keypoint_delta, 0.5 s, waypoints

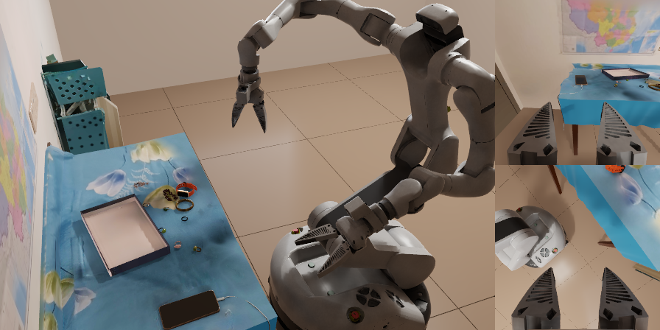R 7 953 1655, 0 100 0, -95 0 31, 118. L 170 965 957, -86 38 -35, -37 0 93, 119. Base. Camera 1060, 0 56 83, 100 0 0

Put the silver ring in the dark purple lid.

R500500500500500500500500500 L500500500500500500501500500 B525504498
